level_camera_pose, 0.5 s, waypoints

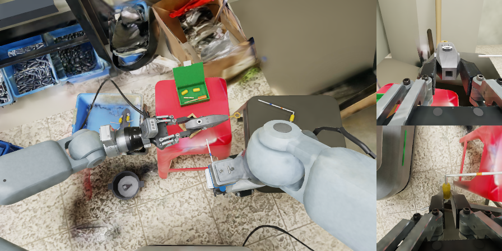R 91 717 82, -14 99 -3, -22 -1 98, 10. L 10 720 237, 97 1 23, 23 -1 -97, 29. Camera 1285, -1 95 31, 100 1 0
R523679270486599497478499598010 L503680309597501523523499403029

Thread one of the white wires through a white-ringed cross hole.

R522679274487599497478500598000 L503680309597501522522499403000
